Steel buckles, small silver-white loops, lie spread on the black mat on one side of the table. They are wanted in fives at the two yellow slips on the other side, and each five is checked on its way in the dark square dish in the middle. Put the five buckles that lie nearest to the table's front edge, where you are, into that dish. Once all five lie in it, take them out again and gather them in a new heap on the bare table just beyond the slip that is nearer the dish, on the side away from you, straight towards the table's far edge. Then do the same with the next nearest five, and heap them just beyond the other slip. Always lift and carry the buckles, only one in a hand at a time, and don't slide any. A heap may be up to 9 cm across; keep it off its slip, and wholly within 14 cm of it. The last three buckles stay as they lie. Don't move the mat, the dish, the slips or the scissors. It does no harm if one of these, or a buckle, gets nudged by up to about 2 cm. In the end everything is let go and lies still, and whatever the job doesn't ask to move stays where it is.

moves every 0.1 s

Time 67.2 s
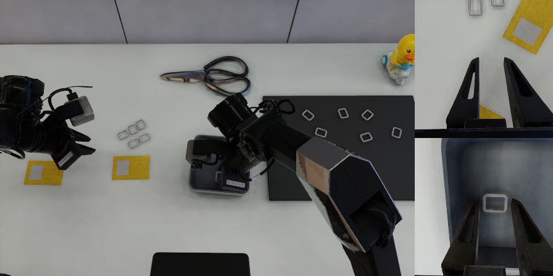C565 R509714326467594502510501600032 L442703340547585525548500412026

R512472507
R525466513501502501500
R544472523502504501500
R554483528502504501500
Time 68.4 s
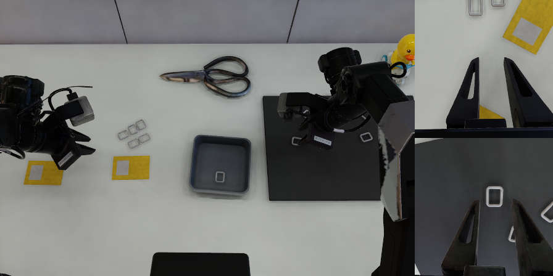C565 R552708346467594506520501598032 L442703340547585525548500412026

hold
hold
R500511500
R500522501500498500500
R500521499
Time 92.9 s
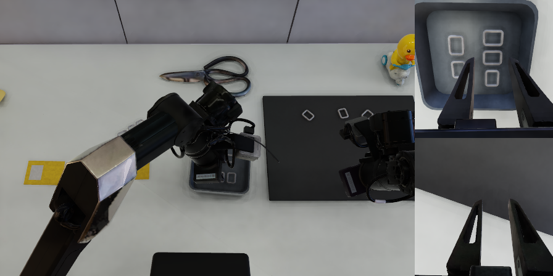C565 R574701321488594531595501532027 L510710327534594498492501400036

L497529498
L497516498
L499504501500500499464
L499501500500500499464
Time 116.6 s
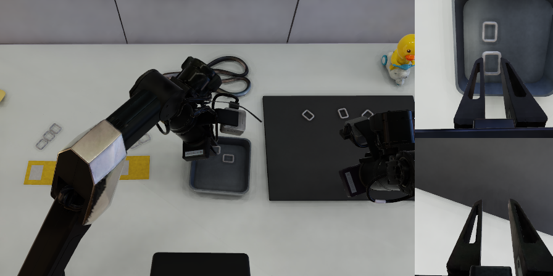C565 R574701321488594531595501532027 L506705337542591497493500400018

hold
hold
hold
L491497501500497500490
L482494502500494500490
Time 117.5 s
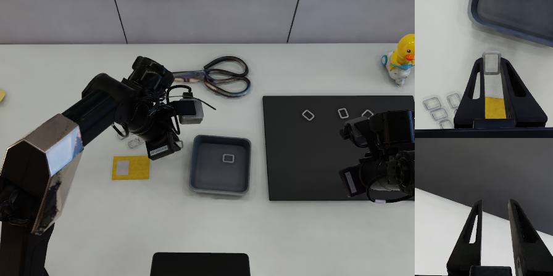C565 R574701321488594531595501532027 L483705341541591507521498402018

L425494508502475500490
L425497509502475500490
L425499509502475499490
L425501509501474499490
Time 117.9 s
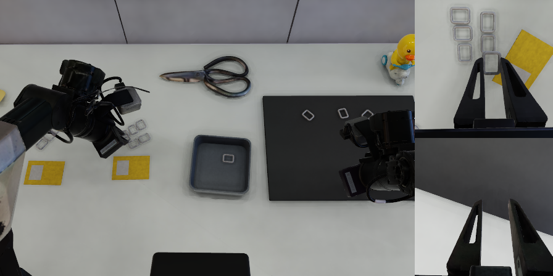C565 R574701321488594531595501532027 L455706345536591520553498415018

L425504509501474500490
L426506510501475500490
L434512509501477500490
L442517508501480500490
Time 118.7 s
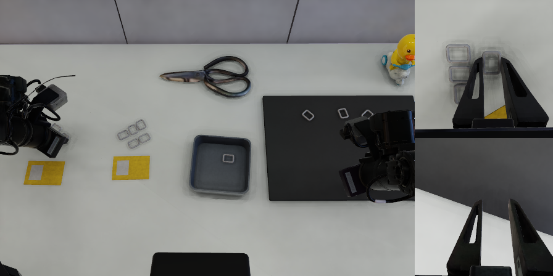C565 R574701321488594531595501532027 L422715350525591533581499442023

L500501501500500500506
hold
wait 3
L504491499501501500500
L508483499501502500500
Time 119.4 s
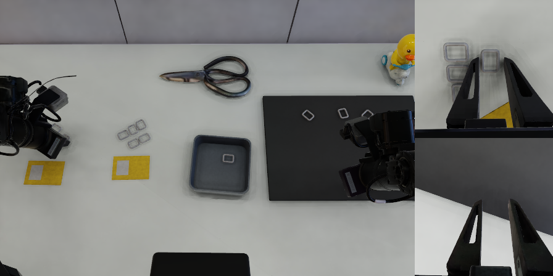C565 R574701321488594531595501532027 L422715349525591532581498442026

L533477497502511500505
L556474496503518499505
L573478492503523499500
L575482492503524499500
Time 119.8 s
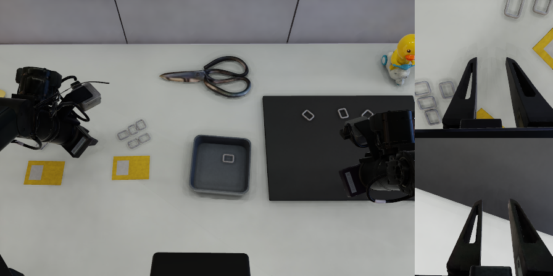C565 R574701321488594531595501532027 L443708347533591527565499424031

L577487491502525498500
L578490491502525498500
L578495490501524498500
L578496490501524498500
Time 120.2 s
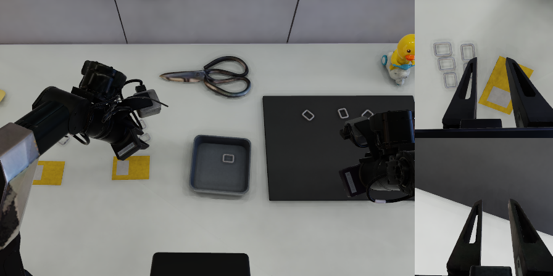C565 R574701321488594531595501532027 L473703342543589517537499407031

L578499491501525498500
L578501491500525498500
L575506492500523499500
L573509492500522499500
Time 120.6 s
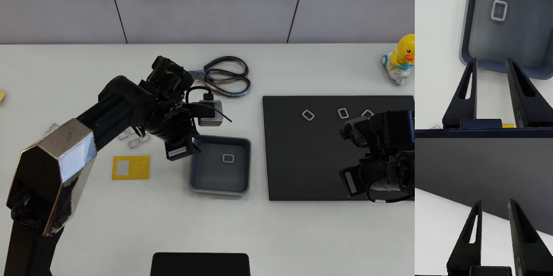C565 R574701321488594531595501532027 L501702338549587502505500400031

L554514494499516499500
L537518497499511499500
L517513500500505500500
L506507501
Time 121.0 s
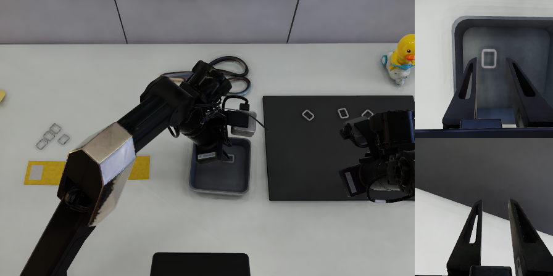C565 R574701321488594531595501532027 L514707336549587495492498400031

hold
L501498500
L501497500
L501498500
L501497500
L501498500
L501498500
L501498500
L500498500
L501497500
L501497501
L500513501501501500500
L499530501501503500500
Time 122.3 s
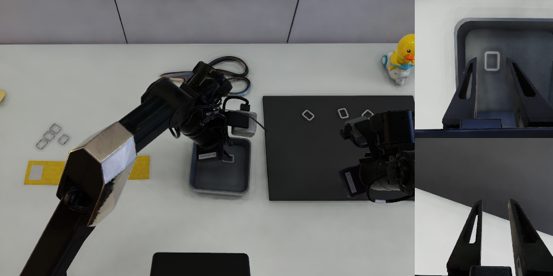C565 R574701321488594531595501532027 L514710337550587496491500400031

L498527499
L498515498
L500503500500500499469
L500501500500500500469
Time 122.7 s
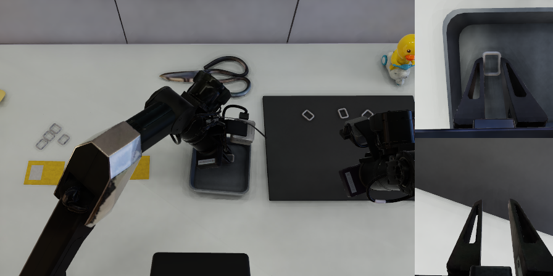C565 R574701321488594531595501532027 L514715337550587495489500401018

L500500500500500500482
L500500500500500500482
L499500500500499500482
L500479500
L500458500
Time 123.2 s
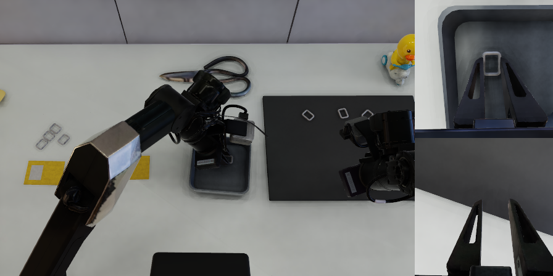C565 R574701321488594531595501532027 L513712336548587493490497401018

L502465502
L503483504
hold
L500503500
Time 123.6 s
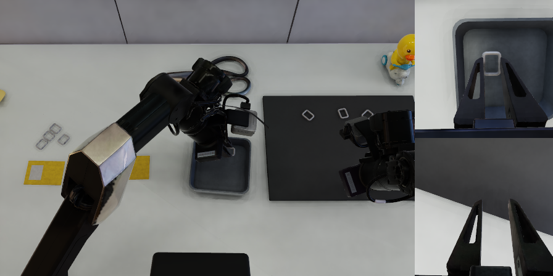C565 R574701321488594531595501532027 L514705336549587494490499401018

L500501501
hold
hold
L492496501500498500490
L483493501500495500490
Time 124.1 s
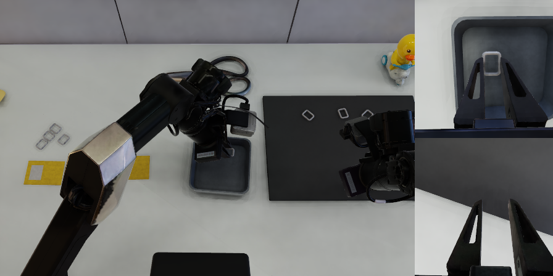C565 R574701321488594531595501532027 L513706336549587494491498400018

L461490503501488500490
L443488505502482499490
L429488504502479499490
L424489503502478499490
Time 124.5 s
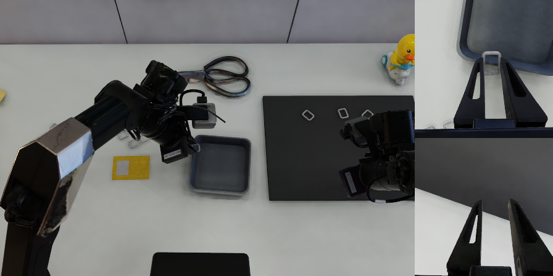C565 R574701321488594531595501532027 L492705339549587505514498401018

L425491503502477500490
L427494503502477500490
L427497503502478499490
L426499503501478499490
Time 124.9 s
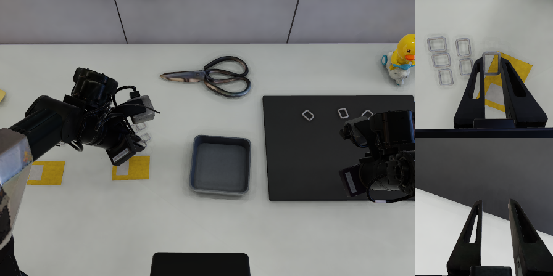C565 R574701321488594531595501532027 L464705341545587520543499410018

L426500504501477500490
L427502504501477500490
L428504504502477500490
L427507504501477500490
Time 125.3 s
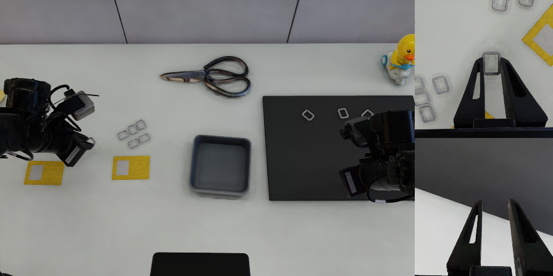C565 R574701321488594531595501532027 L436707343537587533568499427018

L435512503501480500490
L444516503501482500490
L468519501500490500490
L487520500499496500490
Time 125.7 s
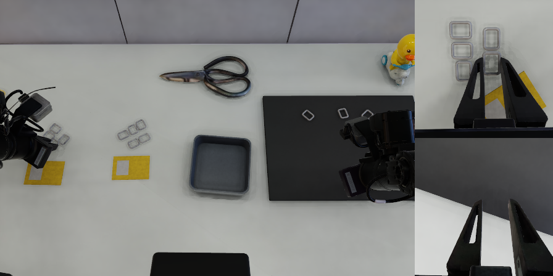C565 R574701321488594531595501532027 L418713345529587540581500442018

L499514499499500500514
L500507499500500500508
L500501500501500500506
hold
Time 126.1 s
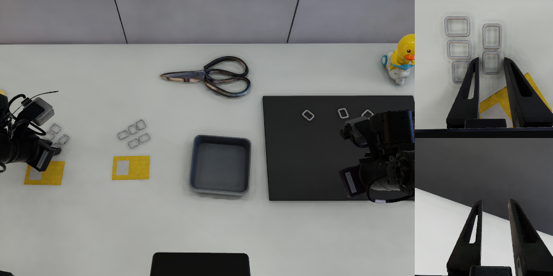C565 R574701321488594531595501532027 L418716344529587540581499442026

hold
hold
L500488500
L500477498
L500457485501500500524
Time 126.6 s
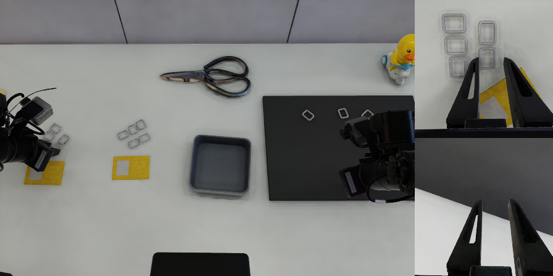C565 R574701321488594531595501532027 L418712342530588537581497442031

L500443472502500501523
L499451470503500501513
L499466476504500501500
L499485486
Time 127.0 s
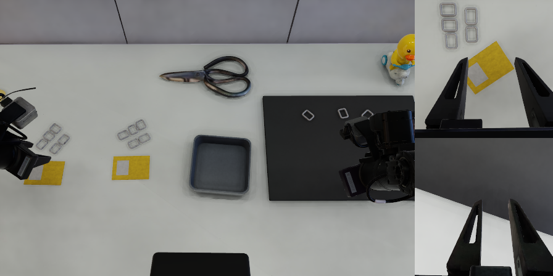C565 R574701321488594531595501532027 L418697333529587540581500441049

L499494495
L499498499
hold
hold
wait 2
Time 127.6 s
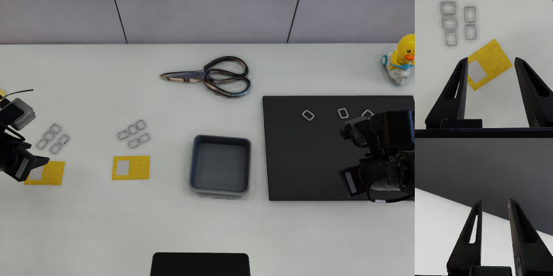C565 R574701321488594531595501532027 L418696332529587540581500442049

hold
hold
hold
hold
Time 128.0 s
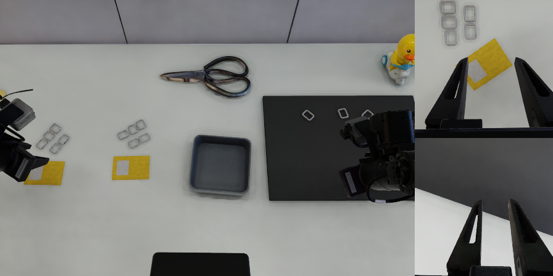C565 R574701321488594531595501532027 L418696332529587540581500442049

hold
hold
hold
hold
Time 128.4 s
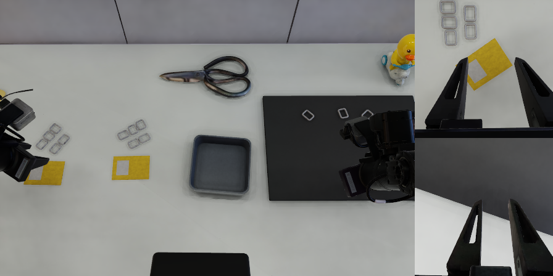C565 R574701321488594531595501532027 L418696332529587540581500442049

done
